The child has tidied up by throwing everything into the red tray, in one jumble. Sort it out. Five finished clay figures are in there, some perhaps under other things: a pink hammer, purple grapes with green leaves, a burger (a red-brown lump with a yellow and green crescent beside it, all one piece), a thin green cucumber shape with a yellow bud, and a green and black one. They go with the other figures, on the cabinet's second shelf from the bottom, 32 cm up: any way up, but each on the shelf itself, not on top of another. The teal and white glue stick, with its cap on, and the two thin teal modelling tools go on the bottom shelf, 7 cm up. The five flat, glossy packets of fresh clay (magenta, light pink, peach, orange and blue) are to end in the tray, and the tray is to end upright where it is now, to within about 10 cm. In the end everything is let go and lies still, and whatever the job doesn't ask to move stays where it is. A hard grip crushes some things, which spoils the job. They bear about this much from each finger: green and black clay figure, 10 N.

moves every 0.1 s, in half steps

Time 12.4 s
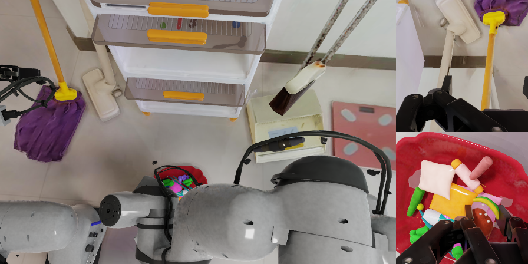C570 R476739265527596510410529466036e544593244 L392645339502587550400499506089e396605187

R502436500
R504412500
R508394500
R508398498
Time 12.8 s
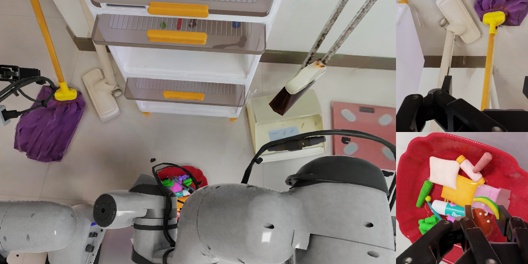C570 R475730265526596511410529467036e548590243 L392645339502587550400499506089e396605187

R510408495
R510436495
R510462493496498496490
R510480493494498496490
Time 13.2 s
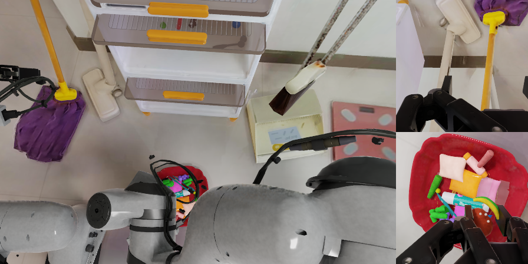C570 R475722266526596512410529468036e553587242 L392645339502587550400499506089e396605187

R510488493494498496490
R510488493494498496490
R509488491494498496490
R507488492494498496490
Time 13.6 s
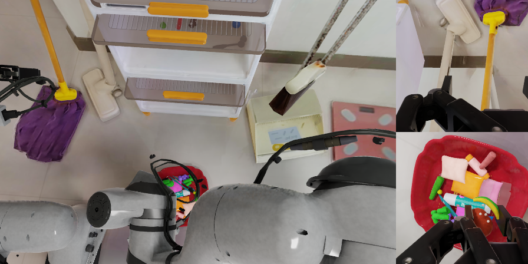C570 R476721265527596511410529467036e553587242 L392645339502587550400499506089e396605187

R504490494
R500492498
R498494500
hold
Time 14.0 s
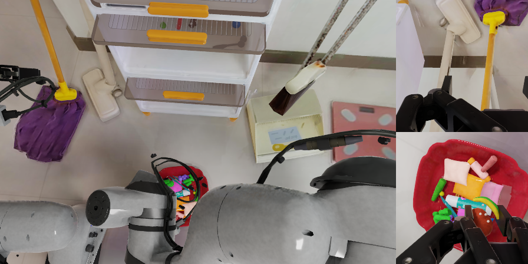C570 R477720265528596510411529466036e554586242 L392645339502587550400499506089e396605187

hold
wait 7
R500484506506502500490
R501464510510504501490
R503424522520508503490
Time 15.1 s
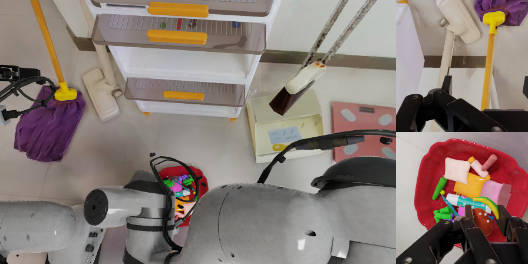C570 R476718265528595510411530467036e555586241 L392645339502587550400499506089e396605187

R508390534530510504490
R515364553542514505490
R520354567551518509490
R525364581555520511490
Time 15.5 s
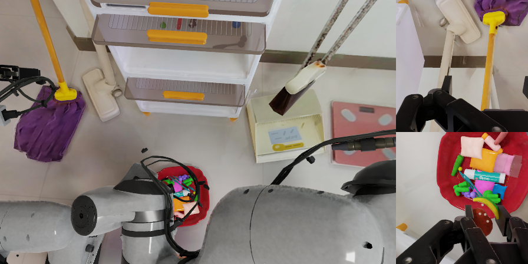C570 R477700274528593525409534478036e563582240 L392645339502587550400499506089e396605187

R528380592557520513490
R528396600557520515490
R528404602557518517490
R528410602557518519490
